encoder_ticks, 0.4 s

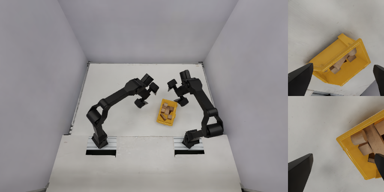R joints -38 84 72 -62 -19 67, 293 -191 175, 21 36 -91, -77 -52 -38, 74. L joints 11 103 92 -54 13 -89, 265 -41 181, 12 -46 -88, 61 -67 43, 75. Camera -161 14 987, 48 -1 -87, 0 -100 1
1614,3001,2871,1343,1836,2815,74,2179,3220,3099,1436,2201,1031,75

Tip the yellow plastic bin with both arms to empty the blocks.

1483,3053,2804,1331,1770,3175,33,2219,3433,3303,1335,2272,604,34
